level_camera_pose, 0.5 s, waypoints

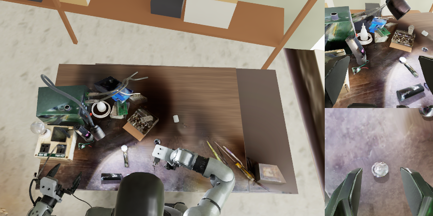R 45 1080 219, -23 97 10, 40 0 92, 43. L -317 927 154, 35 27 90, 93 -5 -35, 82. Camera 1145, 1 92 40, 100 -2 0
R511770305477597510540500592043 L421732288535527590593495465082

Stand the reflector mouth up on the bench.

R513770305491600504539500592043
